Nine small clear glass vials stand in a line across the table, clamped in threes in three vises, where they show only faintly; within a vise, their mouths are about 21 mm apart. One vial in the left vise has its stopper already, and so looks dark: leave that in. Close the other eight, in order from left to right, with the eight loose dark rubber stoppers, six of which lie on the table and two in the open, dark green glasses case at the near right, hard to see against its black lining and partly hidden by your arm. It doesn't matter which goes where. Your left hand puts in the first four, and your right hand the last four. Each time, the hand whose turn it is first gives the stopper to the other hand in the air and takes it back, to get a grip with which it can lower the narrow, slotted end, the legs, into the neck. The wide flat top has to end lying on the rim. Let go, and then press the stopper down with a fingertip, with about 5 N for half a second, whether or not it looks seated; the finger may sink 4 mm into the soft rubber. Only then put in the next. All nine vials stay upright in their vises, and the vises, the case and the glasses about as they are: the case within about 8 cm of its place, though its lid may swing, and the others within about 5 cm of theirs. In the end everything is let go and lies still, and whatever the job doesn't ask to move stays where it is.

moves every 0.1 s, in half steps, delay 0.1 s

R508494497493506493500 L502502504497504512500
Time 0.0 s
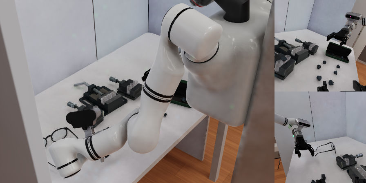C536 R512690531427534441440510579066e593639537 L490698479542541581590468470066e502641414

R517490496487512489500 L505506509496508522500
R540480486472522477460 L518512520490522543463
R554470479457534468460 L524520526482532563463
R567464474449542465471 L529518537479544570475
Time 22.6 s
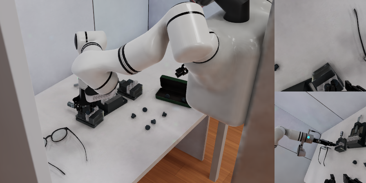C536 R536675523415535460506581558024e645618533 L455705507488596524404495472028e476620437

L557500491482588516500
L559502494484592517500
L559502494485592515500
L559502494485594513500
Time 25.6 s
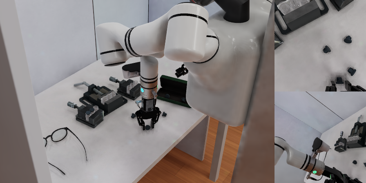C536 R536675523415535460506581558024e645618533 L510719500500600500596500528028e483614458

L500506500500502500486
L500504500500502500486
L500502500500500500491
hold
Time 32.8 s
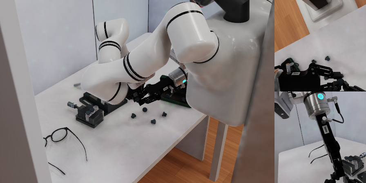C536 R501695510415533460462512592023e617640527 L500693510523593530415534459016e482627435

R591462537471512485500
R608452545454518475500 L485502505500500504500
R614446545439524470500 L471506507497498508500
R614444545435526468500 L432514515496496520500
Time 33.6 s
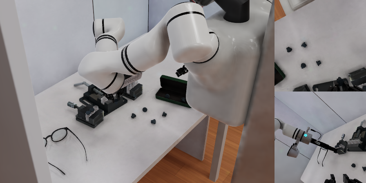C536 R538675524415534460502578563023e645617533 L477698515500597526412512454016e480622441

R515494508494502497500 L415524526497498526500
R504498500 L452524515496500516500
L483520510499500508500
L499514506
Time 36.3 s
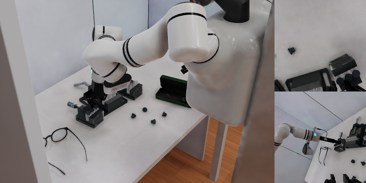C536 R541673525415534460505581558023e647614534 L462707519483596523412496452027e481620449

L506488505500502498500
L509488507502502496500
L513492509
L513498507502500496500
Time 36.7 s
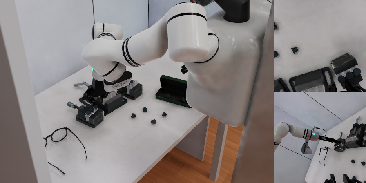C536 R541673525415534460505581558023e647614534 L463705520485596524412498453028e481619449

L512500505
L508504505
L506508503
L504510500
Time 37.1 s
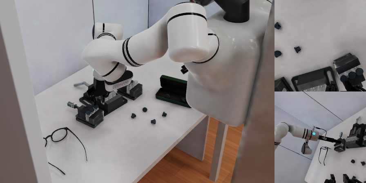C536 R541673525415534460505581558023e647614534 L465705521486596524412499453028e481619449

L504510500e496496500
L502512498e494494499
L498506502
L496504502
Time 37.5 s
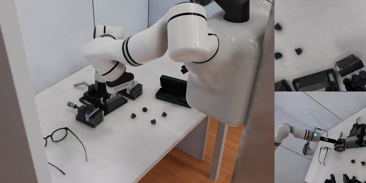C536 R541673525415534460505581558023e647614534 L466707521487596524412500453028e481619449

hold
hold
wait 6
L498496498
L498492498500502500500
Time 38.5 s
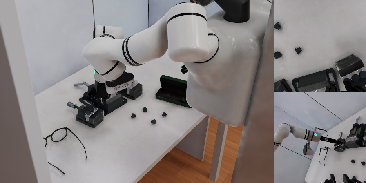C536 R541673525415534460505581558023e647614534 L466707521487596525412500453028e480619449

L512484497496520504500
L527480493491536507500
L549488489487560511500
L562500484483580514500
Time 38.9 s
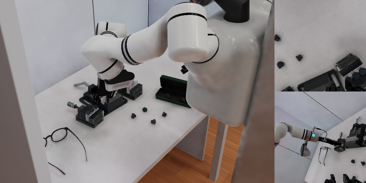C536 R541673525415534460505581558023e647614534 L470705520488597523404494472028e480617450

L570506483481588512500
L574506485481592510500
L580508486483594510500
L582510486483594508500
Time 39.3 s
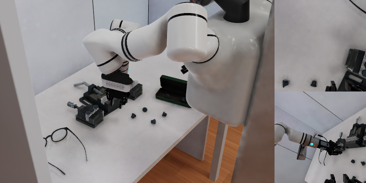C536 R541673525415534460505581558023e647614534 L483706516491598516409486539028e480615453

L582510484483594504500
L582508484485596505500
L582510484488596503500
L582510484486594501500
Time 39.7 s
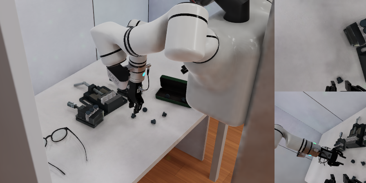C536 R541673525415534460505581558023e647614534 L499708512495600508459490591028e483613459

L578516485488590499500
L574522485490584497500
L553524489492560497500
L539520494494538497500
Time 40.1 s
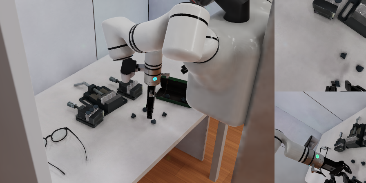C536 R541673525415534460505581558023e647614534 L513712509499600502521498598028e488612464

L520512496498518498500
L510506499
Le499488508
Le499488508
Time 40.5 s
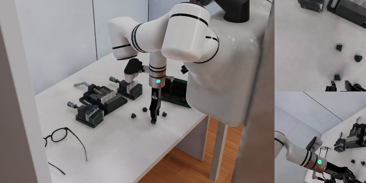C536 R541673525415534460505581558023e647614534 L517714509501600500533500594028e491613466

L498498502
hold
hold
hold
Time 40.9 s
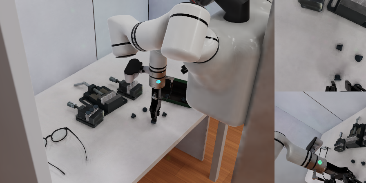C536 R541673525415534460505581558023e647614534 L517714509500600500533500594028e490612466

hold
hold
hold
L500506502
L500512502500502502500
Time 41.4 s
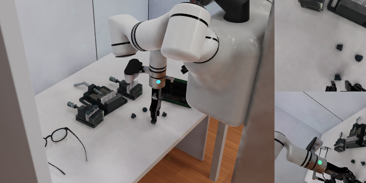C536 R541673525415534460505581558023e647614534 L517714509500600500533499594028e491612466

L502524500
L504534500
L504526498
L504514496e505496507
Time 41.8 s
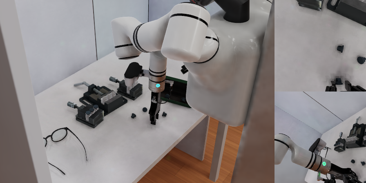C536 R541673525415534460505581558023e647614534 L517719509499600501534500594028e493613467

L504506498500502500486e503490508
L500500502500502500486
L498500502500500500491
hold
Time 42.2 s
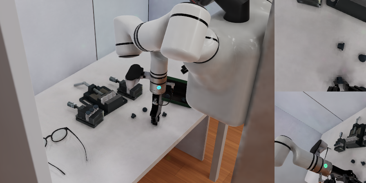C536 R541673525415534460505581558023e647614534 L518720509500600500535500594016e493613468

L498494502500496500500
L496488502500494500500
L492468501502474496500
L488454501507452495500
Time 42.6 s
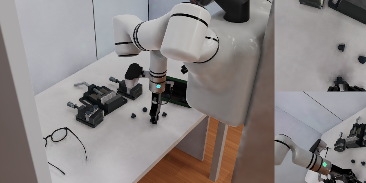C536 R541673525415534460505581558023e647614534 L517718509500600501529499596015e492612467

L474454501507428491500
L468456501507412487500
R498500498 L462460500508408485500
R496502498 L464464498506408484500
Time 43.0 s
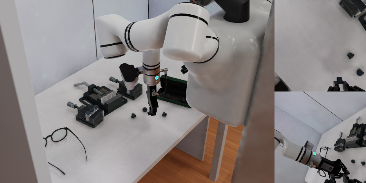C536 R541673525415534460505581558023e647614534 L514708509507599508472494596015e482610460

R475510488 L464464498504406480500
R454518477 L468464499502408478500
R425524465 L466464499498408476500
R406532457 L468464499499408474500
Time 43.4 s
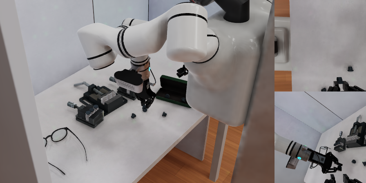C536 R535677522415535460506582558023e644617534 L508700510513598517416502554015e475611449

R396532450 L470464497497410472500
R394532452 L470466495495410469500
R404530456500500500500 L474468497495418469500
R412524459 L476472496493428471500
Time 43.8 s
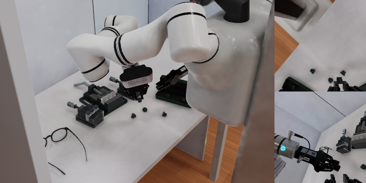C536 R516685513415535460506582557023e632628536 L502692511519595526403523489015e471612439

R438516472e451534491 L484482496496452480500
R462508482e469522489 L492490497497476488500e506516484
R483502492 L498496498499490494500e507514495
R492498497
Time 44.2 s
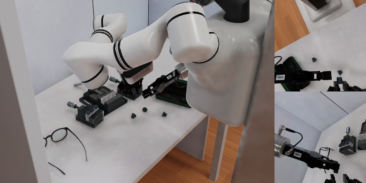C536 R506688508415535460506582557023e623634535 L499688510523593530415534460015e471614434

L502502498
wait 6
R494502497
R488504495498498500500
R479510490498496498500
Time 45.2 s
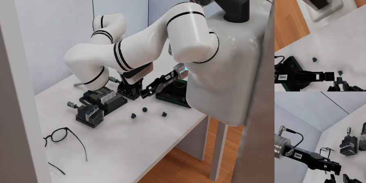C536 R504688508415535459506582557023e622634536 L499688510523593530415534460015e471615434

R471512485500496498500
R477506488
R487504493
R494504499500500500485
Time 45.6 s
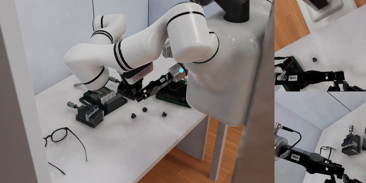C536 R500690505417535458505582557023e617636537 L499688510523593530415534460015e471615434

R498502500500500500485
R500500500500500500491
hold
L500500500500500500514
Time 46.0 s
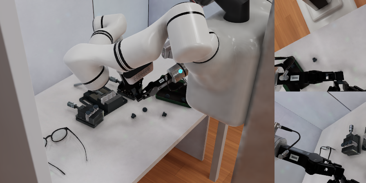C536 R499690505417535458506582557009e616636537 L499688510523593530415534460015e471615434

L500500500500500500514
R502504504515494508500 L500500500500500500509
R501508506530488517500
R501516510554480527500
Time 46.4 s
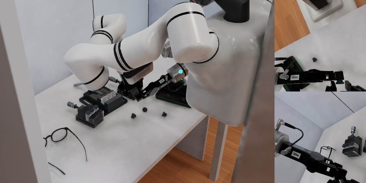C536 R499691506417535458499576565009e616637536 L499688510523593530415534460028e471615434

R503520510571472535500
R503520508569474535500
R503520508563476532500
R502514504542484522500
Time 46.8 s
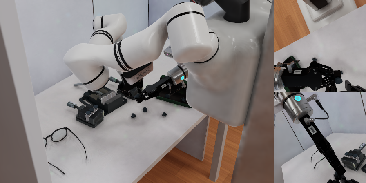C536 R500694508416535459469531590009e615639530 L499688510523593530415534460028e471615434

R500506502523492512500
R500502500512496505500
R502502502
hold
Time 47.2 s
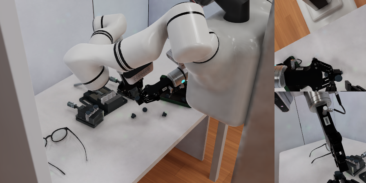C536 R500696508415535459462514591009e614640527 L499688510523593530415534460028e471615434

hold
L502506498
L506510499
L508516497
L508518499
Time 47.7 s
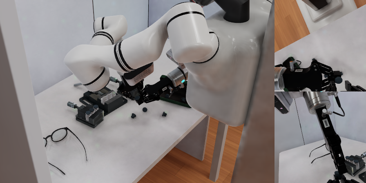C536 R500696508415535459462513591009e614640527 L499690510523593530415534460028e472616434

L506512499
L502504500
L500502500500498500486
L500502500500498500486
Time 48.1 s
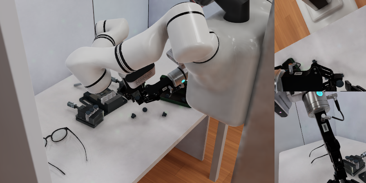C536 R500696508415535460462513591009e615640528 L500692510523593530415534460026e472617433

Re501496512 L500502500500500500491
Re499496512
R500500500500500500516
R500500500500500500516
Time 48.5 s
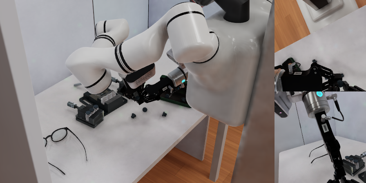C536 R500696509415535460462513591011e615640529 L500692510523592530415534460016e473617433

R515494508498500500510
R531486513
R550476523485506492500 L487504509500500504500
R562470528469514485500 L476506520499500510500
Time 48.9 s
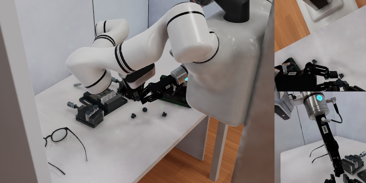C536 R504693510415534459463517591024e619638530 L500692510522593530415534459016e473617434

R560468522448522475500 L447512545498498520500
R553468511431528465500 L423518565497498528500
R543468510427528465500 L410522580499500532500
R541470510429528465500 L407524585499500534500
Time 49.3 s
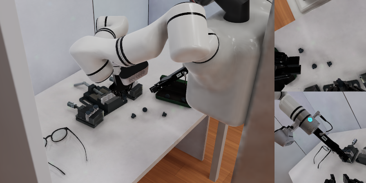C536 R514686514415534459486560579024e629631533 L486696519507596528412519457016e474614444

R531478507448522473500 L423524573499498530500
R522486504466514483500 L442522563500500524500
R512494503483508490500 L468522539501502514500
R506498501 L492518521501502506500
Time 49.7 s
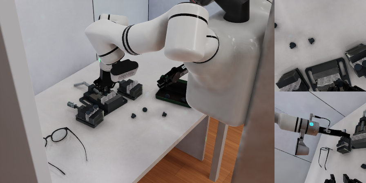C536 R520682515415534460508584554024e634626537 L470702532488596527411501455016e481611458

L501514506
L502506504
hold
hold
